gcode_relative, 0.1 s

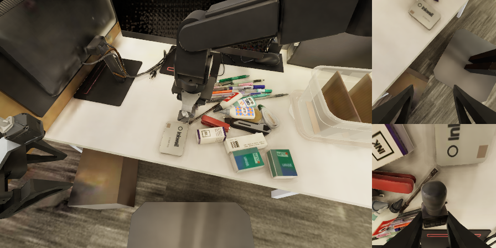R 530 2 62, 16 -5 -99, 26 97 -1, 32. L 292 243 171, 24 -43 -87, -87 -50 0, 56. Base. Camera 219 26 461, 50 0 -87, 0 -100 0

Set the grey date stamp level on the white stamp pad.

T1 G91 G1 X-4.1 Y3.0 Z2.6 A0.3 B-1.6 C-1.2 S0.0
T2 G91 G1 X0.0 Y0.0 Z0.0 A0.0 B0.0 C0.0 S57.2
